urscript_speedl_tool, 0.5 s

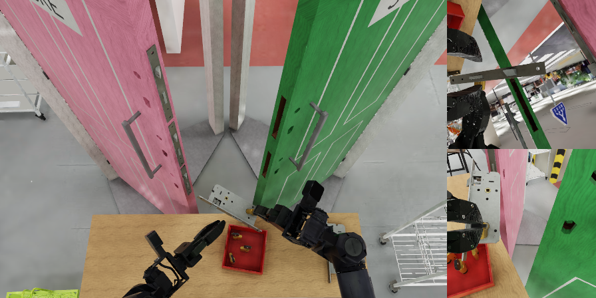R 101 1092 317, -47 79 39, 72 60 -34, 6. L -15 1111 288, 69 15 71, 42 -88 -21, 42. Camera 1148, 0 90 44, 100 0 0

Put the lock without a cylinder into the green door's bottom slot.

speedl(in_tool([0.000, 0.000, 0.000, 0.00, 0.00, 0.00]), a=5) # right
rq_move(255) # right
speedl(in_tool([-0.002, 0.000, 0.069, 0.12, 0.05, -0.24]), a=5) # left
rq_move(179) # left
